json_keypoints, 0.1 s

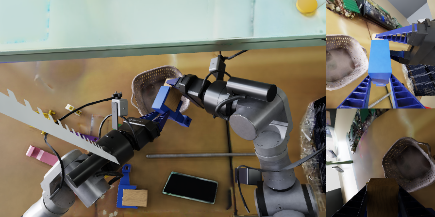R 491 -32 234, 49 57 -66, -27 -62 -74, 54. L 412 3 239, 66 -63 -40, -26 -69 67, 36. Camera 253 2 924, 24 0 -97, 0 -100 0
{"right": {"points": [432.7, -100.6, 313.4, 500.9, -9.0, 261.4, 481.1, -54.7, 207.0]}, "left": {"points": [331.9, 79.4, 287.2, 404.4, -15.9, 258.1, 418.7, 22.9, 220.4]}}

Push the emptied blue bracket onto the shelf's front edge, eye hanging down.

{"right": {"points": [438.0, -103.3, 312.6, 500.6, -24.2, 245.6, 491.8, -44.6, 221.4]}, "left": {"points": [326.6, 82.3, 287.4, 403.7, -0.5, 246.1, 408.8, 13.4, 232.7]}}
